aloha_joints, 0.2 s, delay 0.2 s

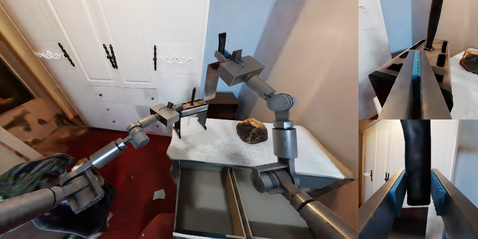R joints 159 -97 85 74 -153 37 -22, 619 -178 502, 85 43 31, 41 -90 12, 26. L joints -127 -94 140 -73 -8 15 -17, 632 -7 224, 71 -70 -7, -70 -71 0, 0. Torso joints 46. Base. Camera 58 1 593, 77 0 -63, 0 -100 0
[-2.225, -1.642, 2.435, -1.270, -0.142, 0.266, -0.297, 0.00, 2.775, -1.699, 1.478, 1.295, -2.662, 0.649, -0.383, 0.35, 0.046, 0.000, 0.000, 0.000]

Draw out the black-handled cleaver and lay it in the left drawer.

[-2.225, -1.642, 2.435, -1.270, -0.143, 0.266, -0.297, 0.00, 2.780, -1.661, 1.456, 1.374, -2.689, 0.713, -0.301, 0.00, 0.046, 0.000, 0.000, 0.000]
